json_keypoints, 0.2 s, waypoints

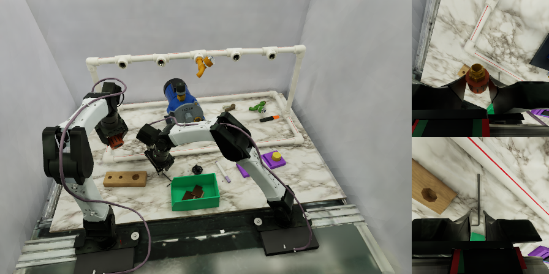R 279 118 33, 35 25 -90, 60 -80 0, 23. L 346 290 169, 43 26 -87, 51 -86 0, 52. Camera -425 22 886, 71 -9 -70, -12 -99 0
{"right": {"points": [236.9, 88.0, 141.8, 265.6, 135.6, 33.3, 291.5, 100.8, 33.5]}, "left": {"points": [295.3, 259.6, 273.1, 364.7, 259.4, 168.9, 327.9, 321.1, 169.0]}}

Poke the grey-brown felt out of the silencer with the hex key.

{"right": {"points": [238.3, 88.2, 134.0, 266.9, 136.7, 25.8, 292.7, 101.3, 25.6]}, "left": {"points": [295.2, 259.6, 273.1, 354.2, 277.1, 169.0, 338.5, 303.4, 169.0]}}
